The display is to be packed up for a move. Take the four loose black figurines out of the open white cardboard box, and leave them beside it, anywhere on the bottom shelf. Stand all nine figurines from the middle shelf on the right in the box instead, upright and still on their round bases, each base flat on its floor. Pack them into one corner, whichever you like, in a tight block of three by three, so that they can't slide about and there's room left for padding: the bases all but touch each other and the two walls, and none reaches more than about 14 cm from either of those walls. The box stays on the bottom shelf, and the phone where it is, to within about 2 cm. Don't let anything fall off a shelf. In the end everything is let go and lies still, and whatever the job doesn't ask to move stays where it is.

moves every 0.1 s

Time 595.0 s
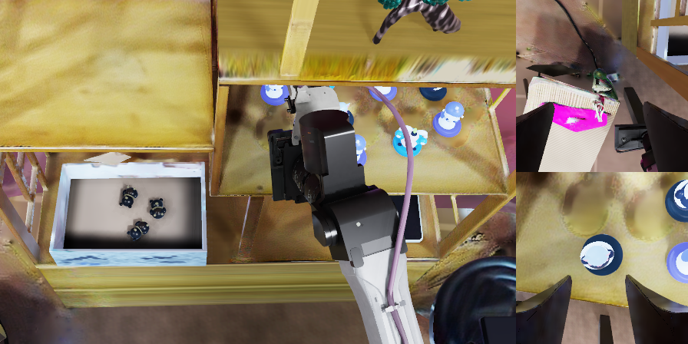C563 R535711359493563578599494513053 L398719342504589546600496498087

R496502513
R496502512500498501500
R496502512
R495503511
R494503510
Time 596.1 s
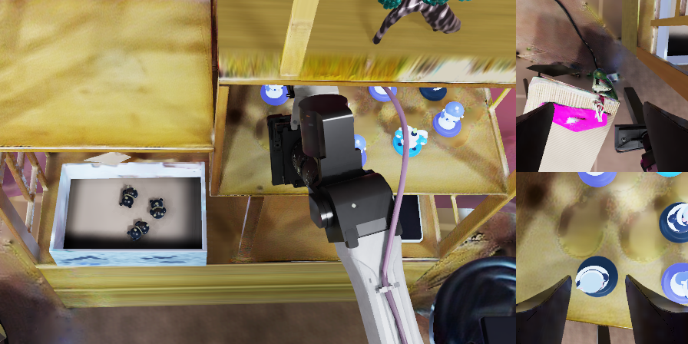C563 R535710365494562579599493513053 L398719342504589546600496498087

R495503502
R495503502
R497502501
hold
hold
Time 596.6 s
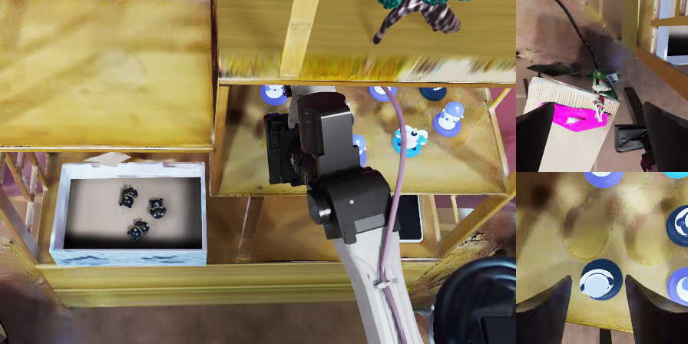C563 R534711366492562578599494514053 L398719342504589546600496498087

hold
hold
hold
R500500500500501500461
R500500500500500500461
R500501500500500500477
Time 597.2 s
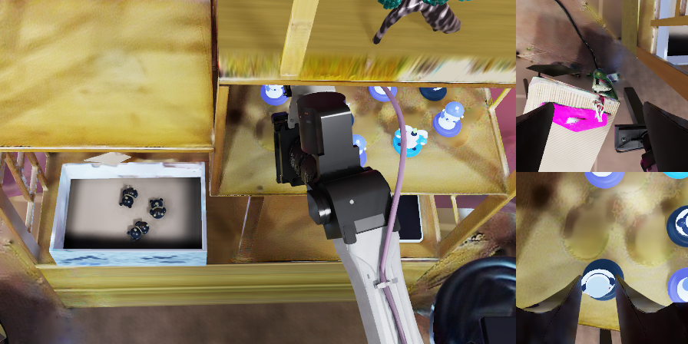C563 R534711366492562578599494515032 L398719342504589546600496498087

R500500500500500500483
R500501500500500500483
R500501500500501500483
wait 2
R500495502501500500490
R499488504502500501490
R500487494
R503489483500500500490
R506489469498500499490
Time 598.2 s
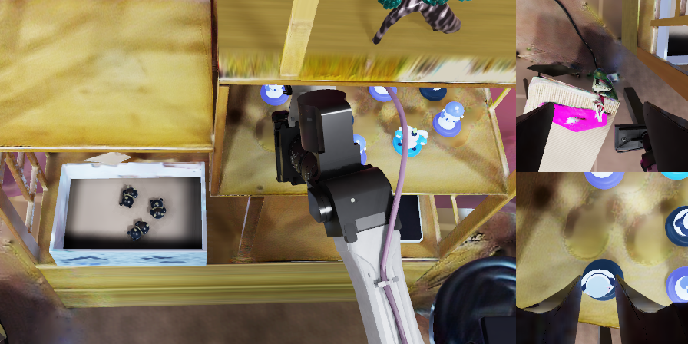C563 R534710364492564577599494515032 L398719342504589546600496498087

R508481461500501500490
R507479464501501501490
R505483469500501501490
R501496468496499500490
R498506464493498499490
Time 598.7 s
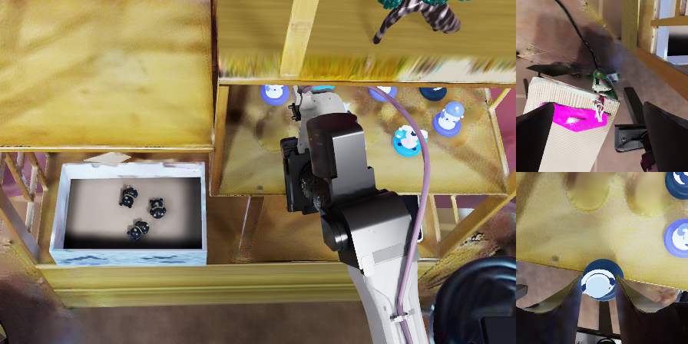C563 R537708351492569572598494517032 L398719342504589546600496498087

R494510462494496499490
R492514462496494499490
R487522465498492499490
R483526469499491499490
R477527476503490500490
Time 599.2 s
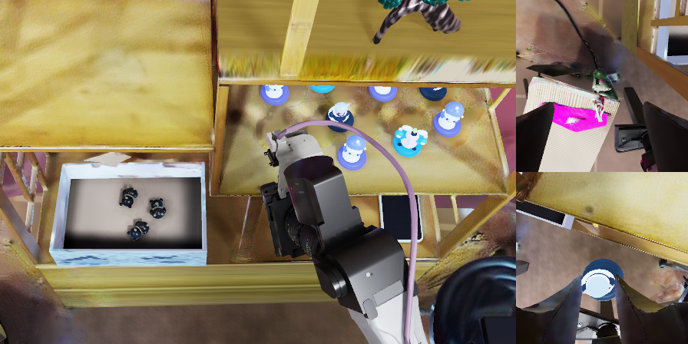C563 R530714338482570569595494531032 L398719342504589546600496498087

R475528481506489501490
R474529485507489502490
R474529488508489503490
R472529492507489503490
R471530494506490502490
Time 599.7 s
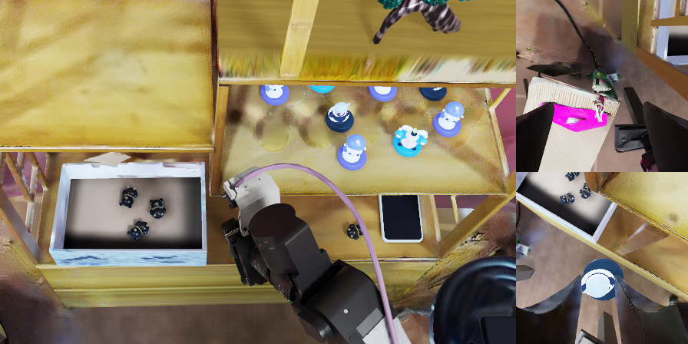C563 R515724334463559572587495549032 L398719342504589546600496498087

R471530495506490502490
R471531498504492501490
R472530501504494500490
R473528503503495499490
R474531507501497497490
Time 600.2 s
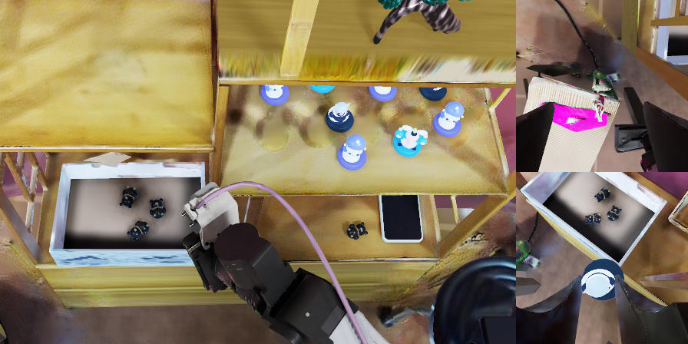C563 R499732335451550571581497558032 L398719342504589546600496498087

R473532510500498497490
R472531513499500497490
R473531514499502496490
R475530517498504495490
R477529520497506495490
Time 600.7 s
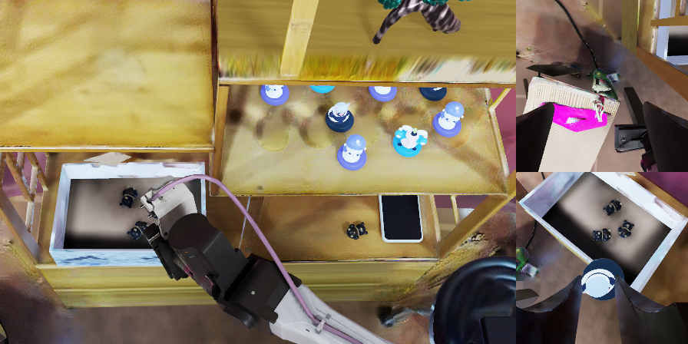C563 R486744342452552571580494559032 L398719342504589546600496498087

R476525522496508497490
R473515525498507500490
R471509527499506501490
R472510527499505501490
R472511529499504500490
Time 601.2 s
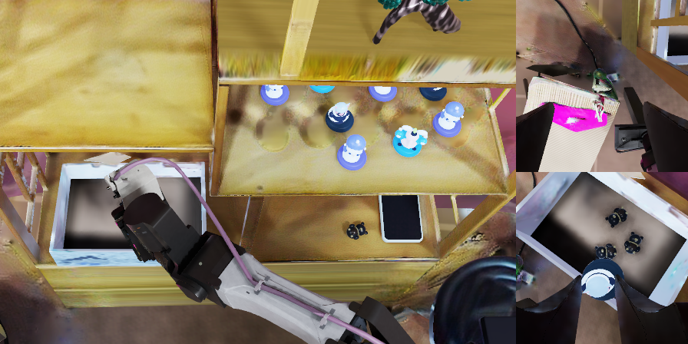C563 R474754352458557570583493556032 L398719342504589546600496498087

R473513529499503500490
R474512530499503501490
R474512530499501501490
R473512530498500501490
R474510527
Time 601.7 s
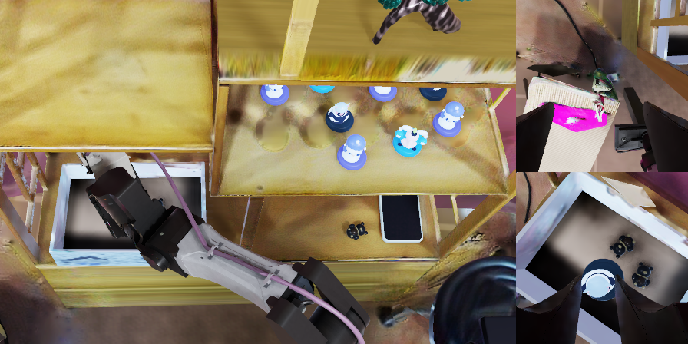C563 R463761363460559570584493554032 L398719342504589546600496498087

R474511526499498501490
R472512527499496501490
R477510523499496501490
R477511523499496500490
R475511525499495500490
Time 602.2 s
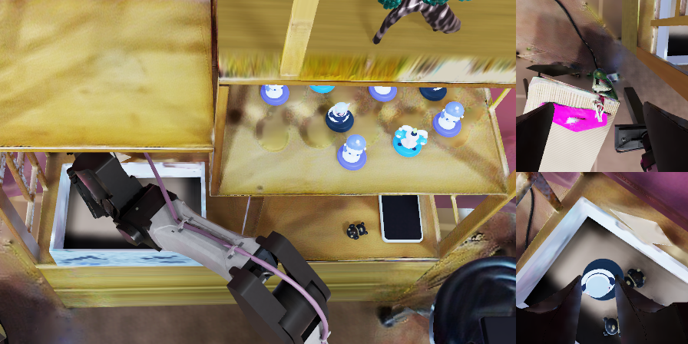C563 R454767372458560568583494556032 L398719342504589546600496498087

R477514522499495499490
R484519516498495497490
R489520510498495497490
R490518509498496498490
R493518507499497499490
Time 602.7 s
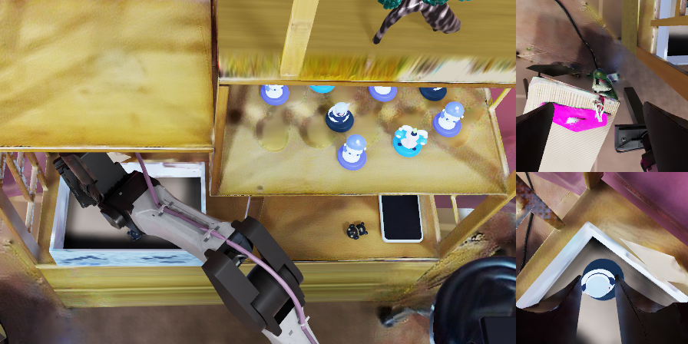C563 R446774379456562565580494560032 L398719342504589546600496498087

R494518506
R496516504
R497515503
R498513503
R498514502
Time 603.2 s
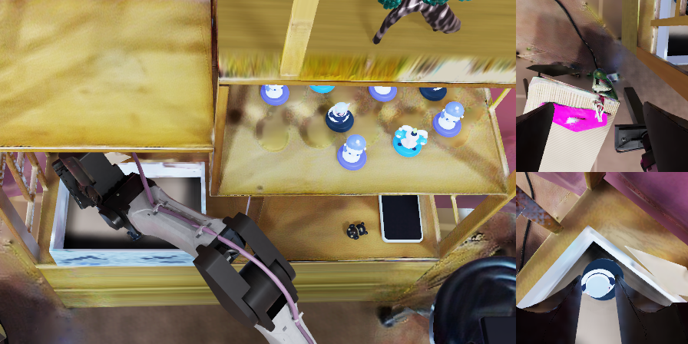C563 R445779380455561565579494561032 L398719342504589546600496498087

R498514502
R499515502
R499513502
R499510501
R500508501
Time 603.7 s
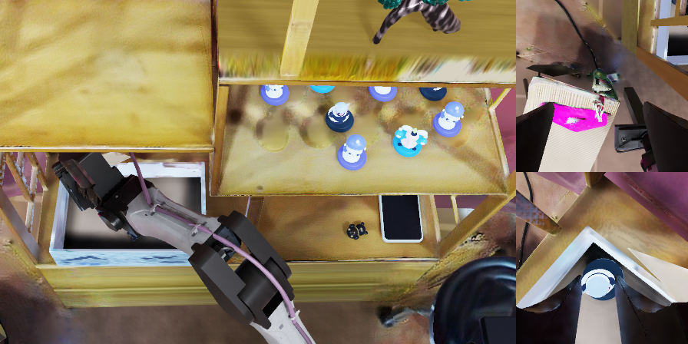C563 R444782381455561565579494561032 L398719342504589546600496498087

R500506501
R500505501
R500505501
R500505501
R500505501
R500502501
hold
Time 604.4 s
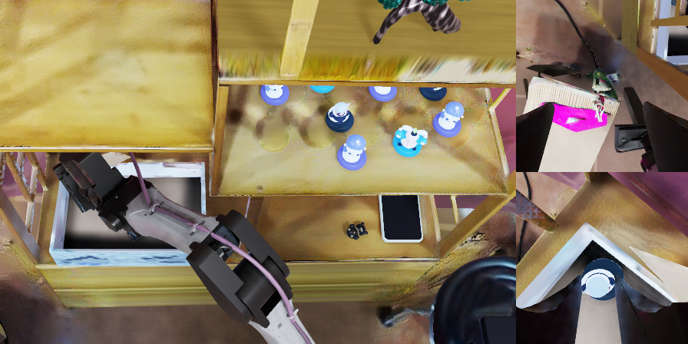C563 R444784381455562564579494561032 L398719342504589546600496498087

R499498501
R499498501
R499498501
hold
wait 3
R499504500500499500490
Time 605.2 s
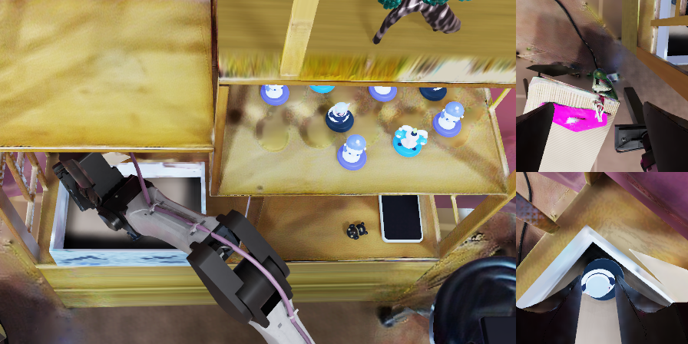C563 R444783381455562564579494561032 L398719342504589546600496498087

R499508500499499499490
R499511499
R499512498
R500510498499500498490
R499506499
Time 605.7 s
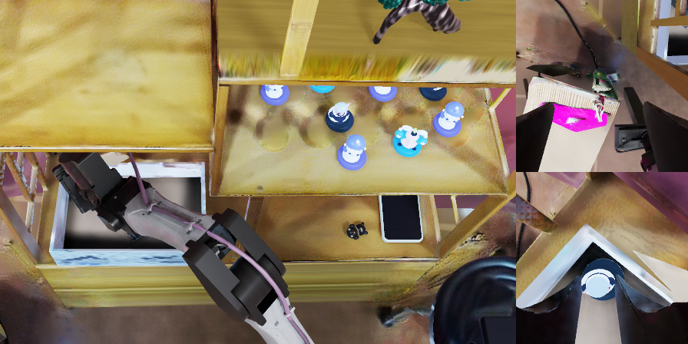C563 R443786381455563563578494562032 L398719342504589546600496498087

R498503499
R497503499500500499490
R497502500
R498502499
R499502498
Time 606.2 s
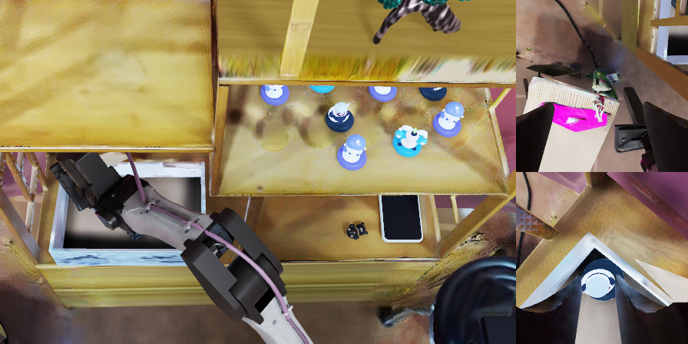C563 R442786382455562564578494562032 L398719342504589546600496498087

R500502497
R500502497
R500502497
R500502497
R500503498
R501502499
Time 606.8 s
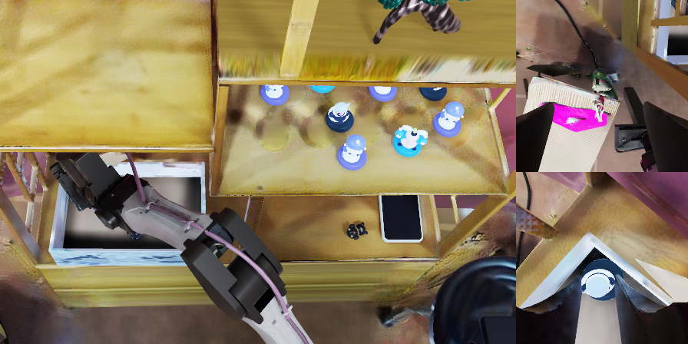C563 R442786382455563563578494562032 L398719342504589546600496498087

R501502499
R501502499
R501502499
R501502499
R501502499
R501502500
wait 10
R501501500500500500514
R501501500500500500507
R501501500500500500505
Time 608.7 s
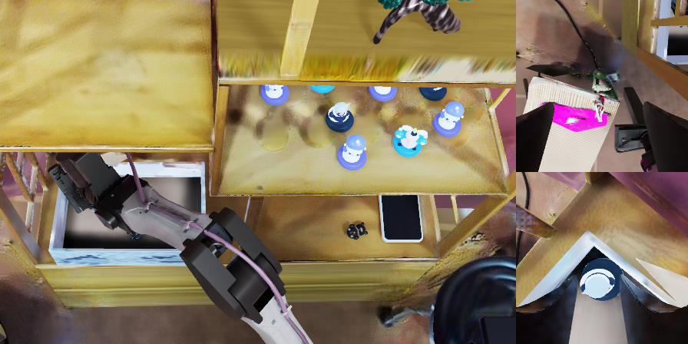C563 R443787382455563563578494562040 L398719342504589546600496498087

hold
R500497500
R500497499
R500497499
R503490496500500502500
R507483492501499502500
R506467492503499505500
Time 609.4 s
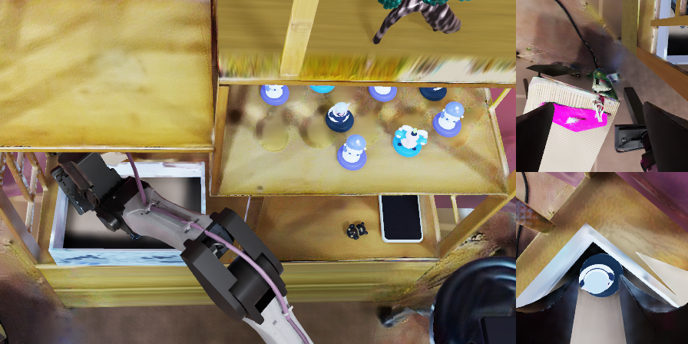C563 R444788381456564563578493562039 L398719342504589546600496498087

R503452494505499507500
R497440498507500510500
R493433498509501511500
R497441496507507509500
R501453493504512506500
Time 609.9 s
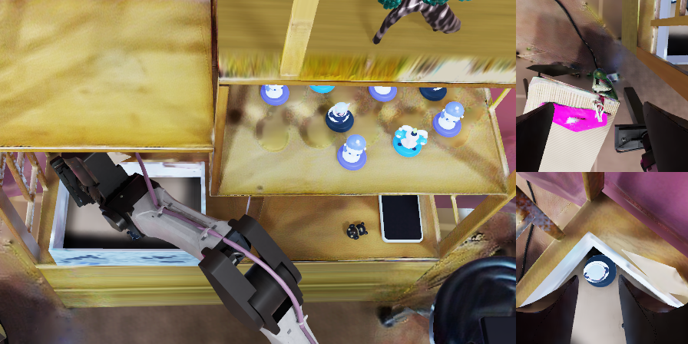C563 R445773381454557568580494559039 L398719342504589546600496498087

R507466493501519504500
R511472496499524503500
R514471502500527504500
R512465507502529507500
R512466509503530507500
